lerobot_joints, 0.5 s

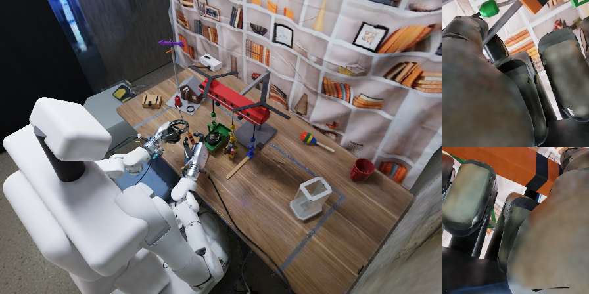R joints -50 -41 -65 -114 0 1 -46, 412 125 178, 29 94 -19, -96 28 -7, 30, tips -43 -141 242, -41 -180 242, -18 -139 143, 9 -133 147, 29 -139 138. L joints 97 28 20 -133 -5 -4 42, 416 142 233, 74 -66 14, 67 69 -26, 1, tips -9 168 226, -11 176 226, 1 151 133, 23 148 131, 42 154 122. Camera -56 -562 1185, 42 43 -80, 72 -70 0
{"right_j1.pos": -49.6, "right_j2.pos": -40.6, "right_j3.pos": -65.4, "right_j4.pos": -113.7, "right_j5.pos": 0.5, "right_j6.pos": 0.9, "right_j7.pos": -46.4, "right_grip.pos": 31, "right_thumb_x.pos": -43.1, "right_thumb_y.pos": -141.3, "right_thumb_z.pos": 242.1, "right_index_x.pos": -41.4, "right_index_y.pos": -180.1, "right_index_z.pos": 242.2, "right_middle_x.pos": -17.8, "right_middle_y.pos": -138.6, "right_middle_z.pos": 143.2, "right_ring_x.pos": 9.4, "right_ring_y.pos": -133.3, "right_ring_z.pos": 147.5, "right_little_x.pos": 29.1, "right_little_y.pos": -138.6, "right_little_z.pos": 138.4, "left_j1.pos": 96.6, "left_j2.pos": 28.2, "left_j3.pos": 20.1, "left_j4.pos": -133.4, "left_j5.pos": -4.6, "left_j6.pos": -3.8, "left_j7.pos": 41.7, "left_grip.pos": 1, "left_thumb_x.pos": -8.6, "left_thumb_y.pos": 168.5, "left_thumb_z.pos": 226.0, "left_index_x.pos": -11.1, "left_index_y.pos": 175.9, "left_index_z.pos": 225.6, "left_middle_x.pos": 1.2, "left_middle_y.pos": 150.7, "left_middle_z.pos": 133.0, "left_ring_x.pos": 22.8, "left_ring_y.pos": 147.7, "left_ring_z.pos": 131.4, "left_little_x.pos": 41.7, "left_little_y.pos": 153.8, "left_little_z.pos": 122.1}

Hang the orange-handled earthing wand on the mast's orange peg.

{"right_j1.pos": -50.7, "right_j2.pos": -44.3, "right_j3.pos": -64.7, "right_j4.pos": -116.4, "right_j5.pos": 1.2, "right_j6.pos": 1.8, "right_j7.pos": -46.6, "right_grip.pos": 35, "right_thumb_x.pos": -43.1, "right_thumb_y.pos": -141.3, "right_thumb_z.pos": 242.1, "right_index_x.pos": -41.4, "right_index_y.pos": -180.1, "right_index_z.pos": 242.2, "right_middle_x.pos": -17.8, "right_middle_y.pos": -138.6, "right_middle_z.pos": 143.2, "right_ring_x.pos": 9.4, "right_ring_y.pos": -133.4, "right_ring_z.pos": 147.3, "right_little_x.pos": 29.1, "right_little_y.pos": -138.6, "right_little_z.pos": 138.4, "left_j1.pos": 96.6, "left_j2.pos": 28.2, "left_j3.pos": 20.1, "left_j4.pos": -133.4, "left_j5.pos": -4.6, "left_j6.pos": -3.8, "left_j7.pos": 41.6, "left_grip.pos": 0, "left_thumb_x.pos": -8.6, "left_thumb_y.pos": 168.5, "left_thumb_z.pos": 226.1, "left_index_x.pos": -11.1, "left_index_y.pos": 175.9, "left_index_z.pos": 225.6, "left_middle_x.pos": 1.2, "left_middle_y.pos": 150.7, "left_middle_z.pos": 133.0, "left_ring_x.pos": 22.8, "left_ring_y.pos": 147.7, "left_ring_z.pos": 131.4, "left_little_x.pos": 41.7, "left_little_y.pos": 153.9, "left_little_z.pos": 122.1}
